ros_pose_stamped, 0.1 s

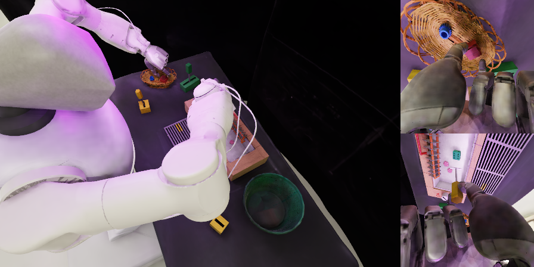R 496 46 190, 28 -3 -96, -47 -88 -11, 19, tips -46 -81 197, -43 -108 195, -26 -77 97, -6 -79 92, 12 -86 83. L 440 439 51, 21 13 -97, 77 -63 8, 40, tips -50 72 196, -47 123 197, -27 81 94, -5 83 90, 13 89 80. Camera 208 -429 891, 24 47 -85, 89 -46 0
right_pose: {position: {x: 0.4962, y: 0.0460, z: 0.1905}, orientation: {x: -0.959, y: 0.247, z: -0.140, w: 0.020}}
right_gripper: {position: 0.0187}
right_thumb: {thumb_x: -0.0463, thumb_y: -0.0813, thumb_z: 0.1969}
right_index: {index_x: -0.0431, index_y: -0.1075, index_z: 0.1954}
right_middle: {middle_x: -0.0263, middle_y: -0.0771, middle_z: 0.0965}
right_ring: {ring_x: -0.0063, ring_y: -0.0787, ring_z: 0.0919}
right_little: {little_x: 0.0121, little_y: -0.0858, little_z: 0.0827}
left_pose: {position: {x: 0.4405, y: 0.4388, z: 0.0511}, orientation: {x: -0.895, y: -0.427, z: -0.125, w: 0.015}}
left_gripper: {position: 0.0398}
left_thumb: {thumb_x: -0.0498, thumb_y: 0.0719, thumb_z: 0.1962}
left_index: {index_x: -0.0472, index_y: 0.1228, index_z: 0.1966}
left_middle: {middle_x: -0.0271, middle_y: 0.0811, middle_z: 0.0945}
left_ring: {ring_x: -0.0053, ring_y: 0.0828, ring_z: 0.0901}
left_little: {little_x: 0.0127, little_y: 0.0889, little_z: 0.0796}

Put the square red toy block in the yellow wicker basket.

right_pose: {position: {x: 0.4799, y: 0.0071, z: 0.1985}, orientation: {x: -0.939, y: 0.317, z: -0.134, w: 0.016}}
right_gripper: {position: 0.0000}
right_thumb: {thumb_x: -0.0462, thumb_y: -0.0813, thumb_z: 0.1968}
right_index: {index_x: -0.0430, index_y: -0.1075, index_z: 0.1953}
left_pose: {position: {x: 0.4423, y: 0.4366, z: 0.0933}, orientation: {x: -0.897, y: -0.424, z: -0.125, w: 0.014}}
left_gripper: {position: 0.0425}
left_index: {index_x: -0.0469, index_y: 0.1220, index_z: 0.1964}
